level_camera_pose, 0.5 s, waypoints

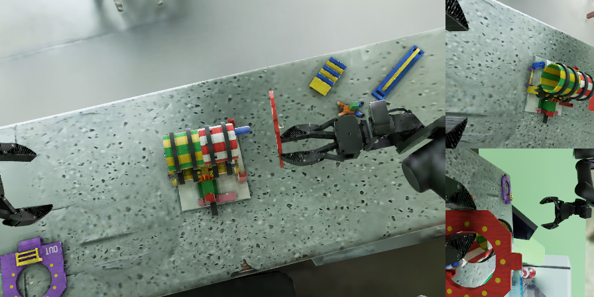R 134 849 282, -98 16 -11, -11 1 99, 31. L -352 807 196, 52 82 24, 41 1 -91, 105. Camera 1018, 0 95 31, 100 0 0
R534712321402516489489501599031 L412702299552582524541501409105

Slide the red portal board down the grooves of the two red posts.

R529711320401506485484498599000 L412702299552582524540500409105
